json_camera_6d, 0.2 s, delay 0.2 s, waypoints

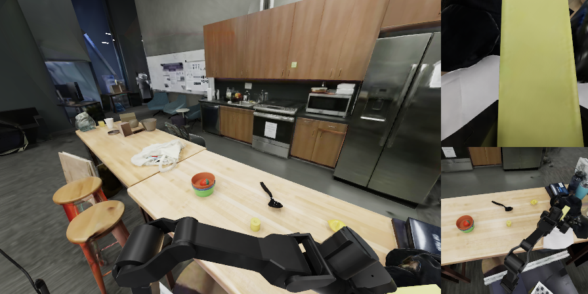R 320 324 333, 84 52 17, -6 40 -92, 31. Camera 566, -4 -90 -43
{"arm": {"position": [0.320, 0.324, 0.333], "rotation": [0.541, -0.757, -0.366, -0.062, 0.398, -0.915], "gripper": 0.031}}

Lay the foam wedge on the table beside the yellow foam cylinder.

{"arm": {"position": [0.302, 0.312, 0.364], "rotation": [0.635, -0.696, -0.335, -0.015, 0.422, -0.906], "gripper": 0.026}}
